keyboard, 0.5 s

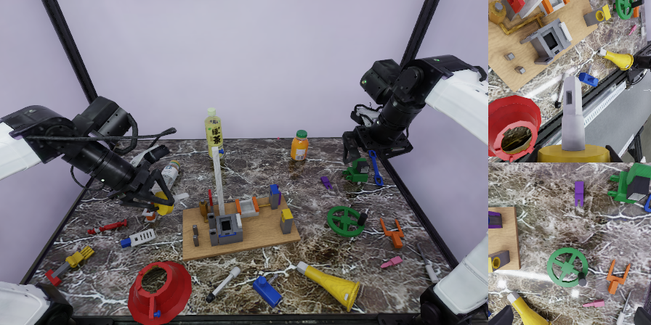R 295 401 480, -4 96 27, 99 1 14, 96. L -178 407 347, 62 78 0, 75 -59 -30, 50. Camera 653, -1 65 76, 100 1 0

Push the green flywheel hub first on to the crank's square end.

L> d58 f1 w15 i15 e13 j6 x12
